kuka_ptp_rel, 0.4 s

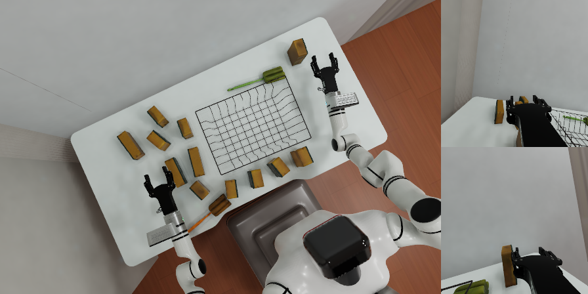R joints 25 120 -100 -9 46 -59 3, 517 -399 111, 96 -29 -1, -29 -95 -12, 62. L joints 13 -87 127 86 -60 33 5, 429 330 203, 99 -10 -10, -8 -97 21, 62. Camera 329 139 1225, 7 -4 -100, -49 -87 0

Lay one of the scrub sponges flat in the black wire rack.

L: PTP_REL {A1 5.54, A2 6.37, A3 -14.28, A4 18.05, A5 -9.72, A6 -32.42, A7 9.37}
